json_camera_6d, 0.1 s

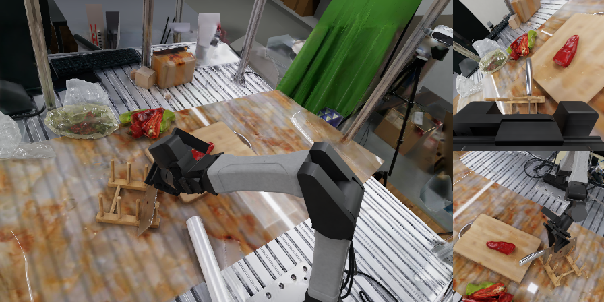R -187 84 785, -44 -8 90, 80 42 43, 39. Camera 726, 23 -69 -69
{"arm": {"position": [-0.187, 0.084, 0.785], "rotation": [0.408, -0.905, 0.117, 0.802, 0.417, 0.429], "gripper": 0.039}}

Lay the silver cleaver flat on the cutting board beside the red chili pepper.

{"arm": {"position": [-0.191, 0.077, 0.794], "rotation": [0.404, -0.907, 0.117, 0.794, 0.411, 0.447], "gripper": 0.040}}
